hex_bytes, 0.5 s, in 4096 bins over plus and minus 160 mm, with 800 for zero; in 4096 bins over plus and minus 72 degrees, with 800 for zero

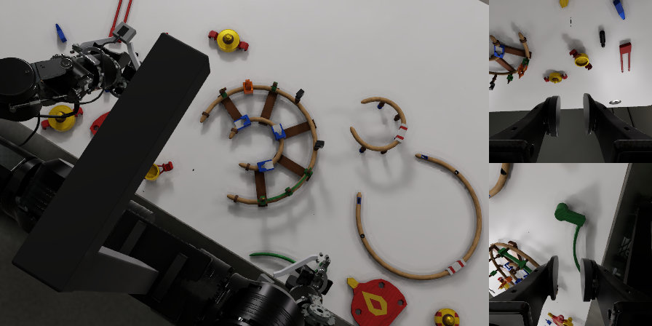R 106 1129 22, -6 85 52, -45 44 -78, 27. L -203 993 395, 33 82 47, -81 0 58, 29. Camera 1193, 0 98 21, 100 0 0

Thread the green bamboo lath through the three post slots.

7DC7EE998800800800B1F808801801800800800A4F
